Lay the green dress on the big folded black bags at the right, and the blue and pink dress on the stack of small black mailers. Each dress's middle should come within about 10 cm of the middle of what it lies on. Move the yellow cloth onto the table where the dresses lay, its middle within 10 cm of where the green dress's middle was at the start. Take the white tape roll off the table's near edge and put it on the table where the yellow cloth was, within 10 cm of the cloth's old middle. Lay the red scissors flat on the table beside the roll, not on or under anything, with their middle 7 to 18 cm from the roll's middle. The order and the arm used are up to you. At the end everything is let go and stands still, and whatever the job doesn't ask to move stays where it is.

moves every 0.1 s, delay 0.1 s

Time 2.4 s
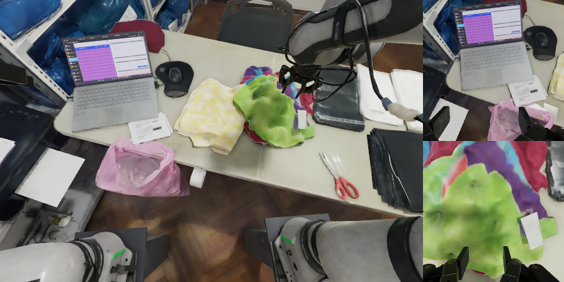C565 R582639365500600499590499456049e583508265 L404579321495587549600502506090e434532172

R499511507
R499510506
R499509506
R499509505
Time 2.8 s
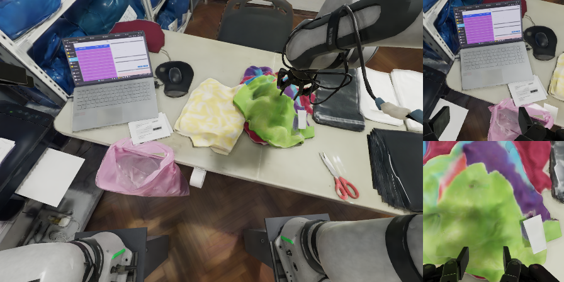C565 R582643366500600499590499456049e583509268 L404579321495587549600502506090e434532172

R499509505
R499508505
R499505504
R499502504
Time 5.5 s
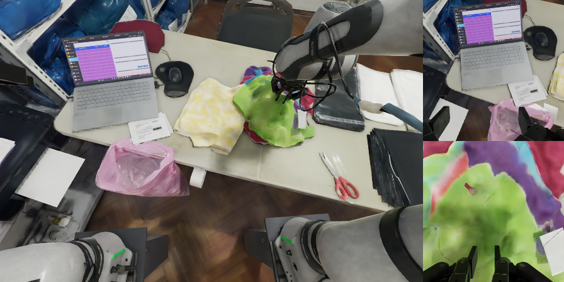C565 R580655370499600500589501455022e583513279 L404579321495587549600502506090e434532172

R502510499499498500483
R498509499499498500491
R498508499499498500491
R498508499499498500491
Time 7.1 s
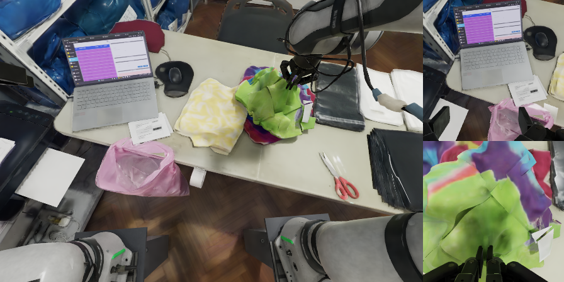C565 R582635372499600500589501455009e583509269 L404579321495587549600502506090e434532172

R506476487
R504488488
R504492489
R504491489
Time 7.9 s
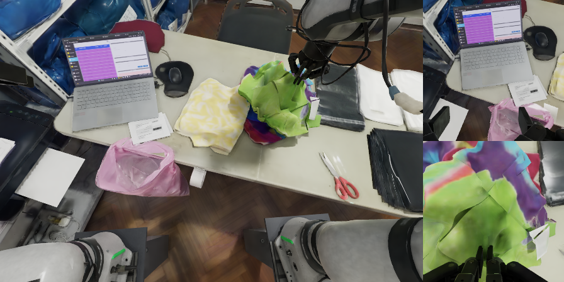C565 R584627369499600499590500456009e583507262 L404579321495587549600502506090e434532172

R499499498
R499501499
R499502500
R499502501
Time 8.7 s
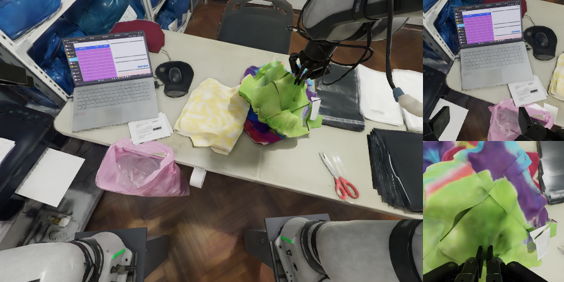C565 R584626368499600499590500456009e583507261 L404579321495587549600502506090e434532172

R500501502
R500501502
R500501502
R500501502
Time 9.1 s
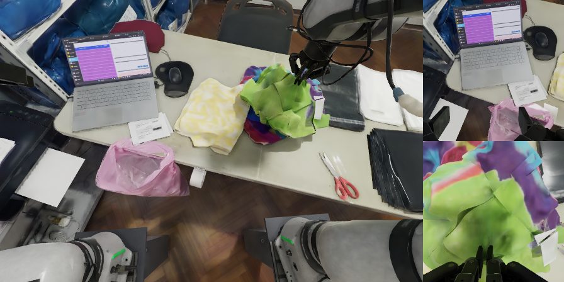C565 R584626368499600499590500456009e583507261 L404579321495587549600502506090e434532172

R500501502
R500501502
R500501502
R500501502
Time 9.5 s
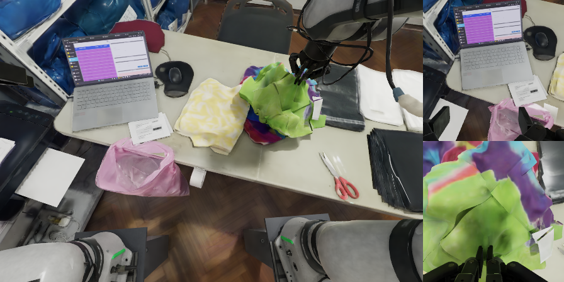C565 R584626368499600499590500456009e583507260 L404579321495587549600502506090e434532172

R512493497
R524486492
R534480487
R542478481
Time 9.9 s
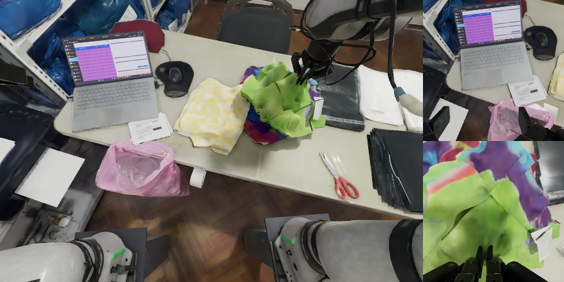C565 R587626368499600500589501455009e584506260 L404579321495587549600502506090e434532172

R545478475
R545481471499500499491
R546486469499501499491
R546491468
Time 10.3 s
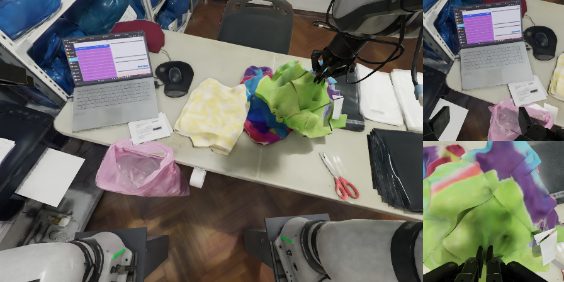C565 R600621365498600501589502454009e586506255 L404579321495587549600502506090e434532172

R546494468498501499491
R547496468498501498491
R547496469498501498491
R546496470498501498491
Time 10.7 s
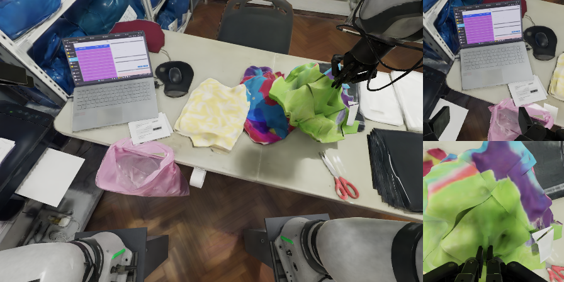C565 R613620359498600501587502451009e587505251 L404579321495587549600502506090e434532172

R546495470
R546495470499501498491
R545495470
R546495470499501498491
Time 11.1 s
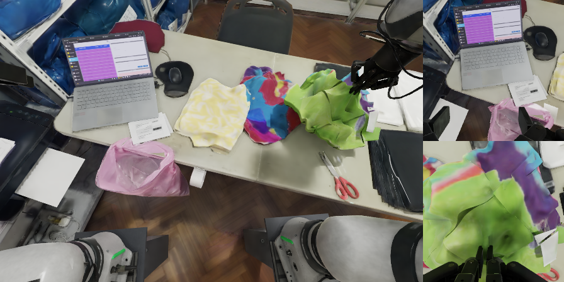C565 R627620353498600501586502449009e589505249 L404579321495587549600502506090e434532172

R546495471499501499491
R545495472498501499491
R545495472498501498491
R546495473498501498491
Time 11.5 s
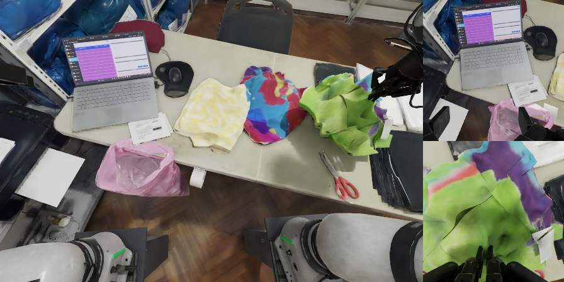C565 R640620346498600501584502446009e591505248 L404579321495587549600502506090e434532172

R546495474
R547495476498501498491
R549495476498501498491
R549496478498501498491
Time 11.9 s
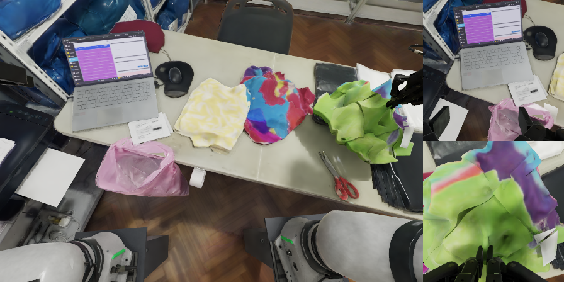C565 R653620339498600502583503444009e592505247 L404579321495587549600502506090e434532172

R550497478497501499491
R551498479497501499491
R550499479497501499491
R549499479497501500491
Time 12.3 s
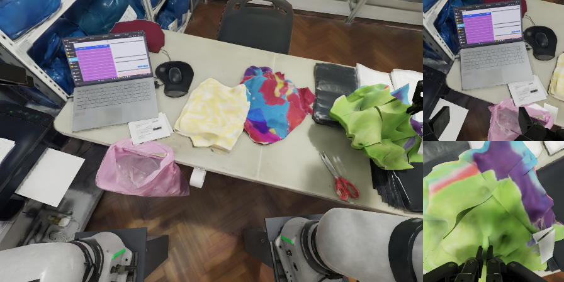C565 R666619333499600502581502442009e594505248 L404579321495587549600502506090e434532172

R548499480497502500491
R547499481497502501491
R547499481497502501491
R547499481497502501491
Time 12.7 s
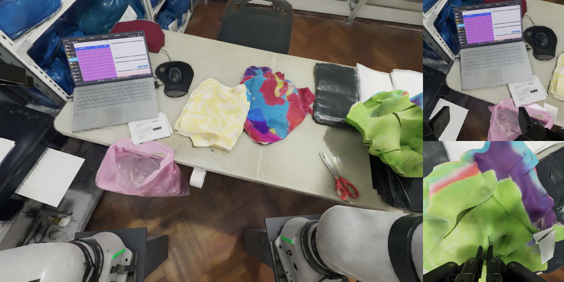C565 R680620327501600502580501440009e597506251 L404579321495587549600502506090e434532172

R547499481498501501491
R547499481498501501491
R548499480498502502491
R547499480497502502491
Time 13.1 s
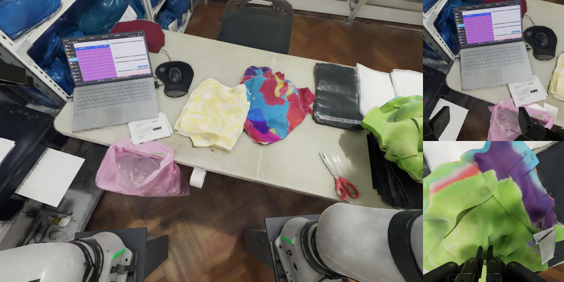C565 R693620322501600502578500438009e601508256 L404579321495587549600502506090e434532172

R548499481497502502491
R548500481497501502491
R547500482498501502491
R548501481498502502491
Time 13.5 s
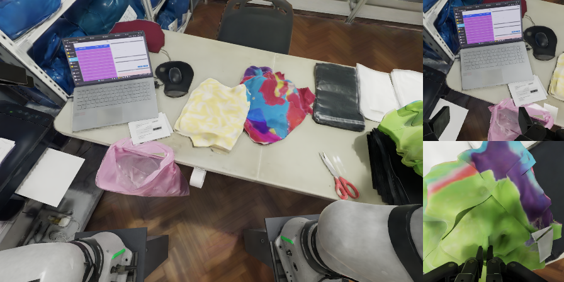C565 R707619316501600502576500435009e606510261 L404579321495587549600502506090e434532172

R548501480498502502491
R548501481498502502491
R547508481498502502491
R546515482498502502491
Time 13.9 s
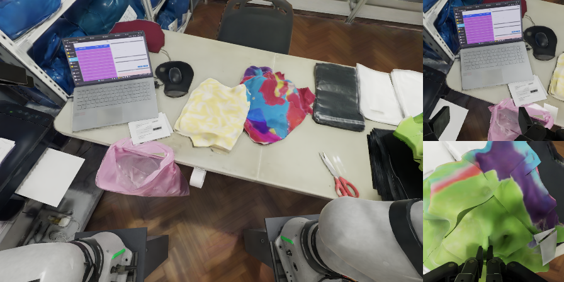C565 R720619310501600502574500433009e612514267 L404579321495587549600502506090e434532172

R543520483498501502491
R534531487498501502491
R525539491498500503491
R518543495498499503491
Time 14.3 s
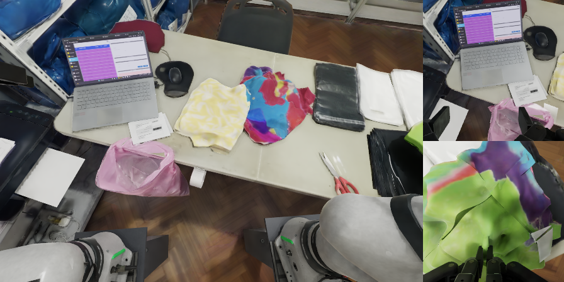C565 R731625305501600501572500431009e620520272 L404579321495587549600502506090e434532172

R514534498
R511530500
R509525501
R507522501
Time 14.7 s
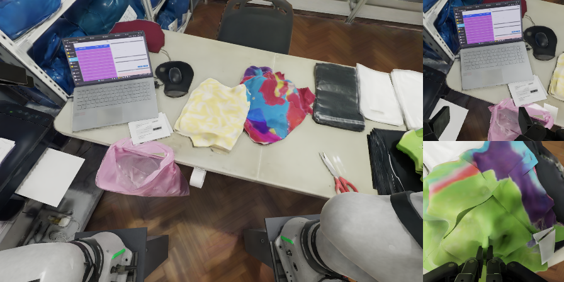C565 R733636304499600498573500431009e625525276 L404579321495587549600502506090e434532172

R506520500
R506518500
R505516500
R504515500
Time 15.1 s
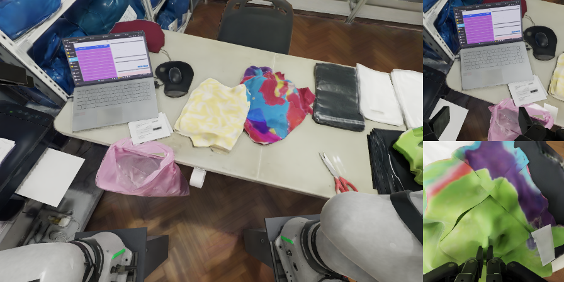C565 R734640304499600498573499431009e626527278 L404579321495587549600502506090e434532172

R504515499
R503515499
R503515499
R503512499502500500540
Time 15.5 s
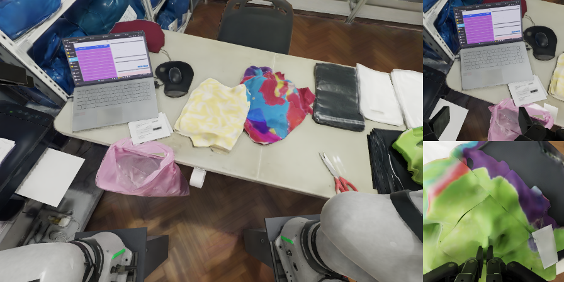C565 R734643304499600498573499431009e627528278 L404579321495587549600502506090e434532172

R502509499502500500540
R502507498502500500539
R501506498501499500529
R500507498501499500520
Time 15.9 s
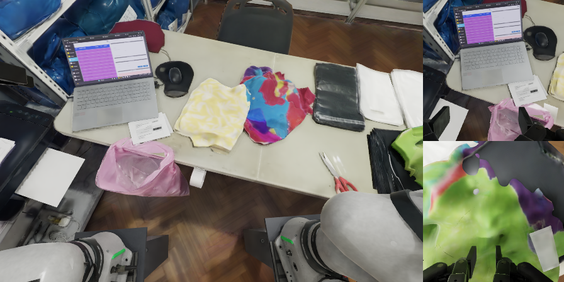C565 R735644304500600499573499431034e628529278 L404579321495587549600502506090e434532172

R500507498501499501511
R500506498
R500505497
R500503498
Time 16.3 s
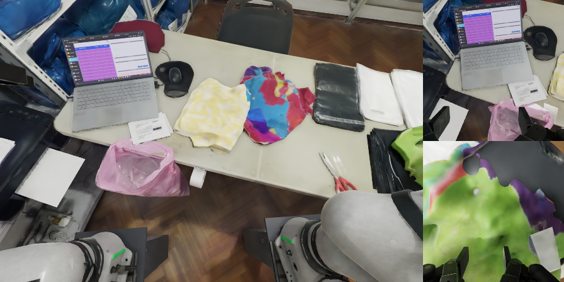C565 R735645304499600500573500432050e629529278 L404579321495587549600502506090e434532172

hold
hold
hold
hold
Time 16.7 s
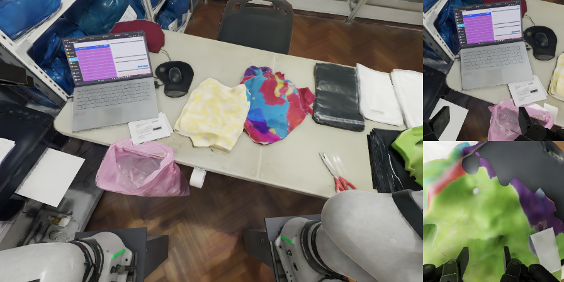C565 R735646304499600500573501432050e629529277 L404579321495587549600502506090e434532172

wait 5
R499476500
R497452501
R480442509500498500500
R461439516500496501500
R446457521500494502500
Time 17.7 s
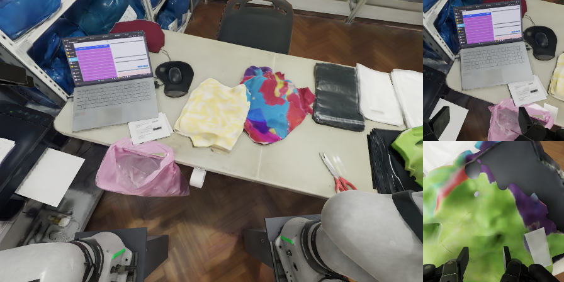C565 R735637305501600500575499434050e626526276 L404579321495587549600502506090e434532172

R438478521500494503500
R438494517499495503500
R441502513499495502500
R445504513499495501500
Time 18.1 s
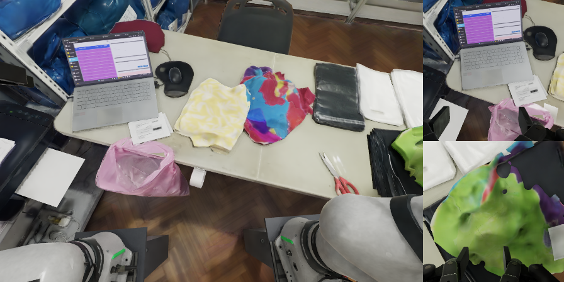C565 R721630313500600500580500440050e617519272 L404579321495587549600502506090e434532172

R448503515500495500500
R448501516501495500500
R448500517501495500500
R449499517501495500500
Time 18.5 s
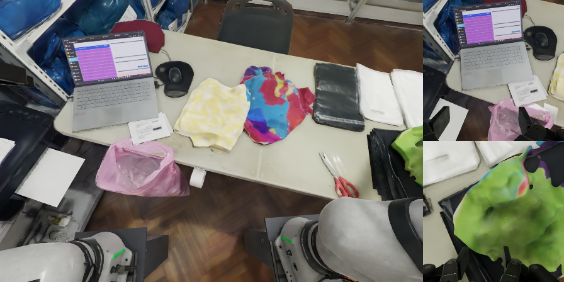C565 R708633319499600499584500446050e611515270 L404579321495587549600502506090e434532172

R449499517501495500500
R449499517501495500500
R450500516501495500500
R450500516501495500500
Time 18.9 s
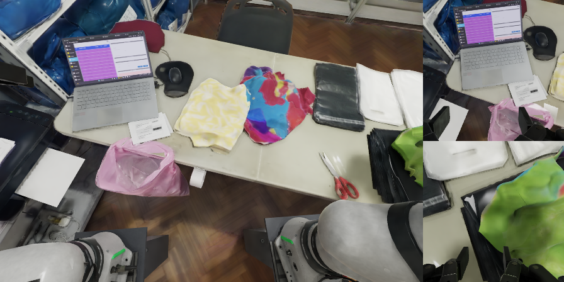C565 R694635326499600499588500452050e606512267 L404579321495587549600502506090e434532172

R451500516501495500500
R452500516501495500500
R452500516501495499500
R452500516501495499500
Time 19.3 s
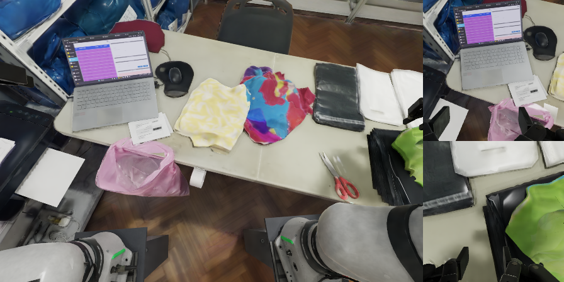C565 R681637332499600499591501459050e602510265 L404579321495587549600502506090e434532172

R453500516501495499500
R453500516501495500500
R453500515500495500500
R454500515500495500500
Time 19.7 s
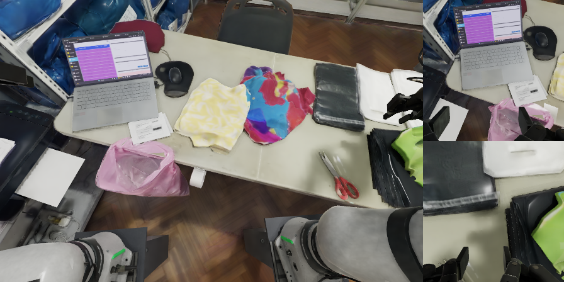C565 R667639339499600499594501466050e599509264 L404579321495587549600502506090e434532172

R454500516500495499500
R455501516501495499500
R455501516501495499500
R455501515500495500500
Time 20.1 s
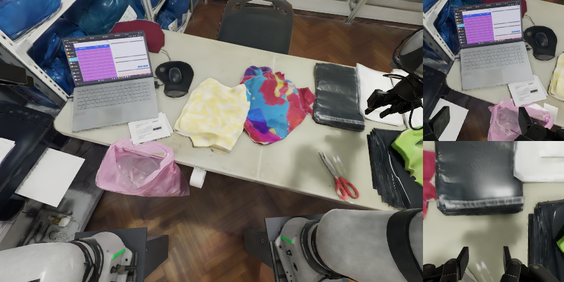C565 R654640345499600499596501474050e596509264 L404579321495587549600502506090e434532172

R456501515500495500500
R457501516500495500500
R457501516500495499500
R456501517500496499500
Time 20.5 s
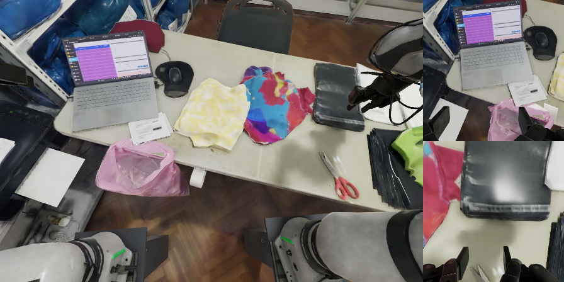C565 R641642351499600499598501481050e594509265 L404579321495587549600502506090e434532172

R457502517500496499500
R458503517500495500500
R459504517500495500500
R460506518500495500500
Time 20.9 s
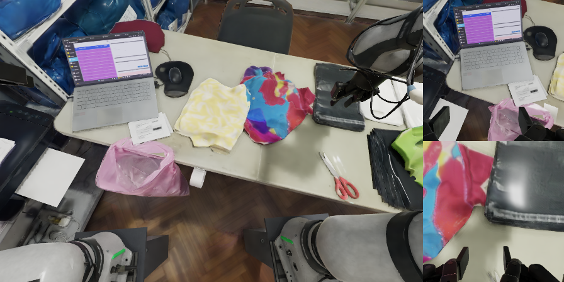C565 R627643357499600500599501489050e591509266 L404579321495587549600502506090e434532172

R459507519500496500500
R458508521500496500500
R458508522500496500500
R458508524499496500500
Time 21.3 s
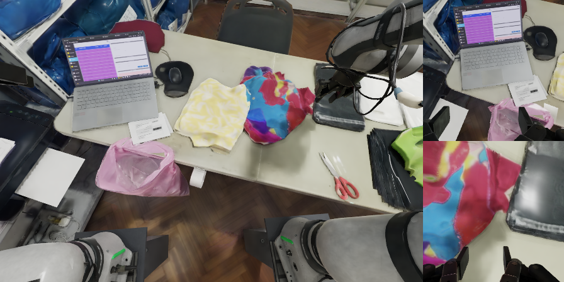C565 R614644362499600500600501496050e589509268 L404579321495587549600502506090e434532172

R458508525499496500500
R459508526499496500500
R459508526499496500500
R459508527499496500500
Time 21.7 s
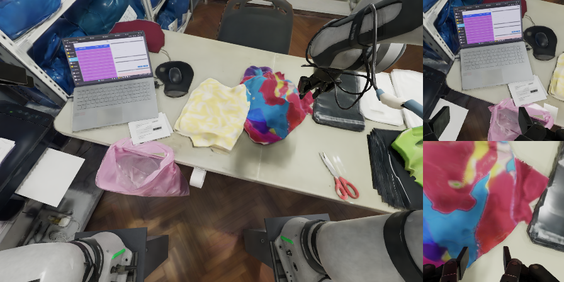C565 R601646368499600500600501504050e586511272 L404579321495587549600502506090e434532172

R460508527499496500500
R461515526499495500500
R464521524499495500500
R467524522499496500500
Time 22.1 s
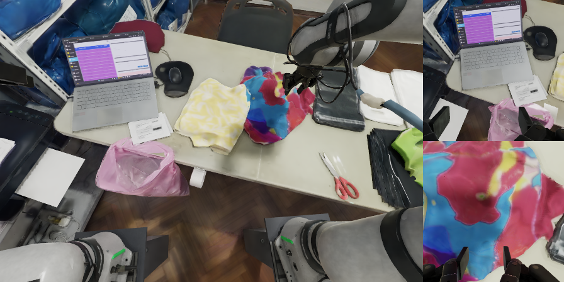C565 R588649374499600500599501511050e584513277 L404579321495587549600502506090e434532172

R477520517
R486522514
R493521511
R497521508
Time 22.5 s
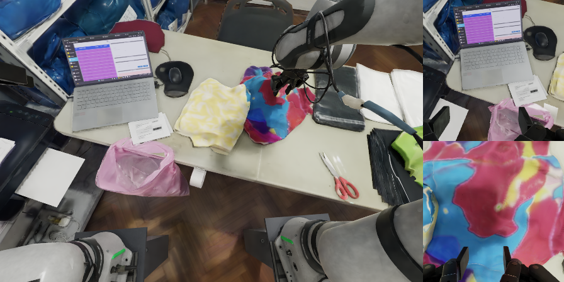C565 R581655378499600500599501516050e582516284 L404579321495587549600502506090e434532172

R497520507
R496517506
R496514506
R495512506
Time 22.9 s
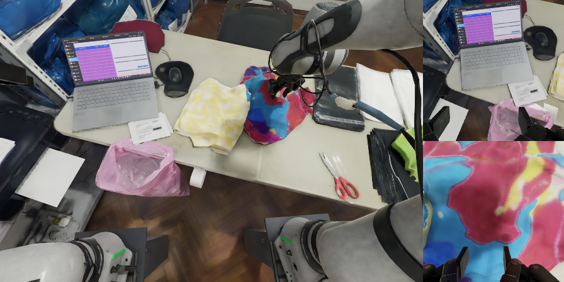C565 R580661379499600500599501516050e581519287 L404579321495587549600502506090e434532172

R496511506
R496510506
R496510506
R496507505
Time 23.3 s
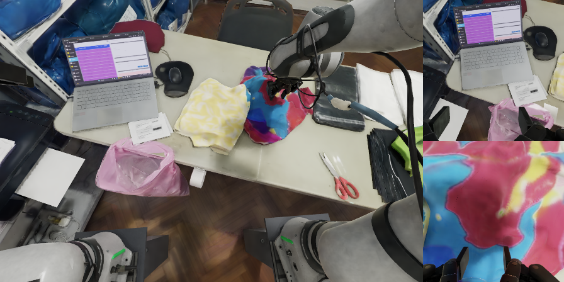C565 R580664379499600500599501516050e581520289 L404579321495587549600502506090e434532172

R497505505
R497502504
R498501504
R498501504
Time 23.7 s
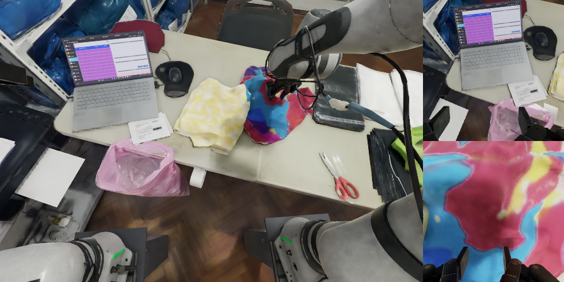C565 R580665379499600500599501516050e581521290 L404579321495587549600502506090e434532172

R498501504
R498501503
R499501502
hold
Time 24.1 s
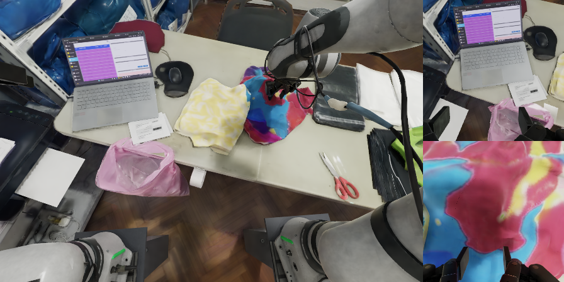C565 R579665380499600500599501514050e581521291 L404579321495587549600502506090e434532172

hold
hold
R501499498
R501499498
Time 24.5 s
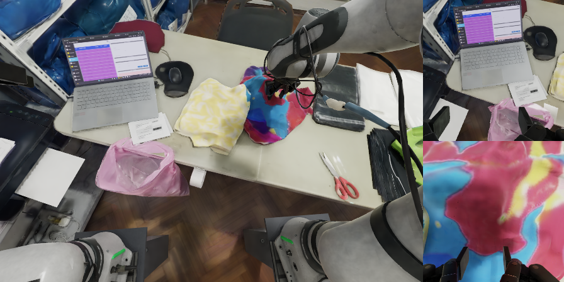C565 R579665381499600500599501513050e581522291 L404579321495587549600502506090e434532172

R500499498
R500499498
R500499498
hold
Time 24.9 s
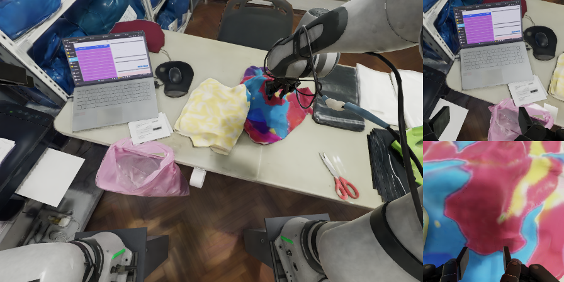C565 R579665381499600499599501513050e581522291 L404579321495587549600502506090e434532172

hold
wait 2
R500509499501495499500
R500519499501491499500
R501526499501489499500
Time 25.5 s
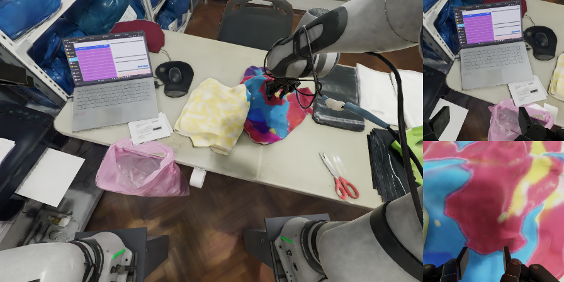C565 R579666380499600499599501515050e581522292 L404579321495587549600502506090e434532172

R502531500502489499500
R502530503502492499500
R502527504503495499500
R501518505503497499500
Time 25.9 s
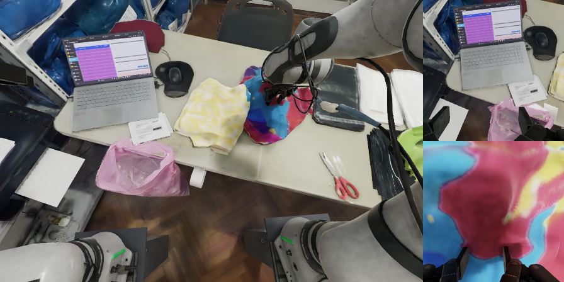C565 R579673378500600497598501522050e580524295 L404579321495587549600502506090e434532172

R501511507503497500500
R501505507503497500460
R501504507503497500460
R501505506503498500460
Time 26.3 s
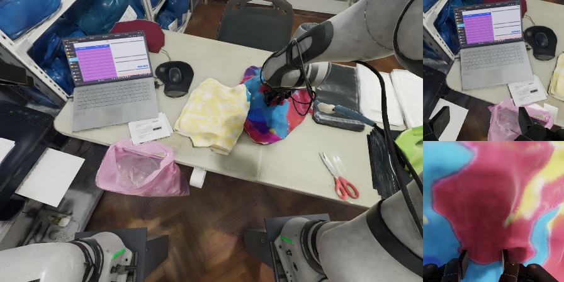C565 R579675379500600498597501523041e580526296 L404579321495587549600502506090e434532172

R501506504502498500464
R501507502502498500474
R500507500501499500483
R500507500501499500490
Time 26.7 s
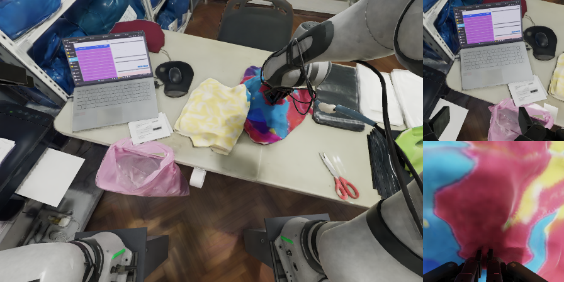C565 R579675380500600499597500524010e580526297 L404579321495587549600502506090e434532172

R500506500501499500490
R500505500501499500490
R500505500
R500505500
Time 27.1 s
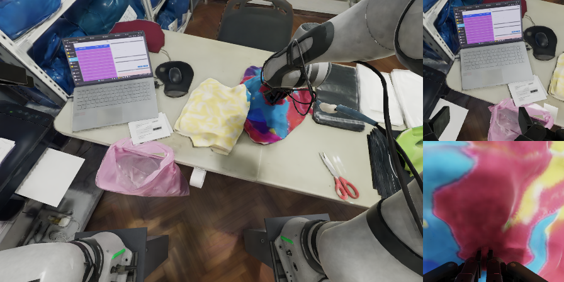C565 R579675380500600500597501524010e581526297 L404579321495587549600502506090e434532172

R500504500
R500504500
R500480499
R500456499
R502433499
R504413498
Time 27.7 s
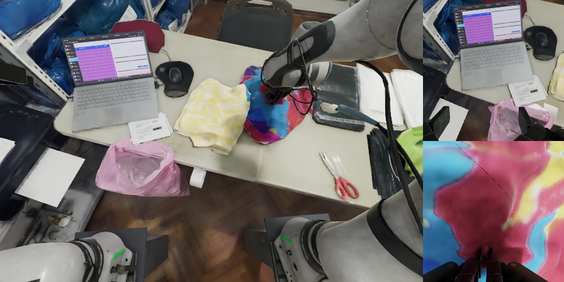C565 R579673381500600500597500525009e581525295 L404579321495587549600502506090e434532172

R504425497
R511422495
R517421494
R516439492
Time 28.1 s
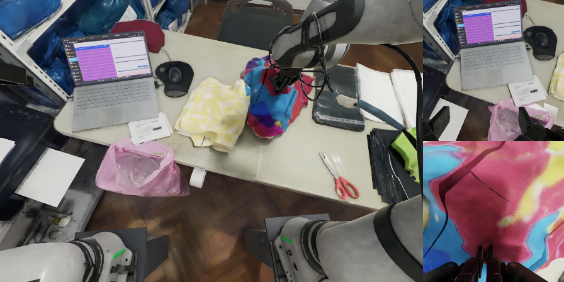C565 R580654382499600501597500525009e582518286 L404579321495587549600502506090e434532172

R512455493
R506471492
R502482492
R501486492
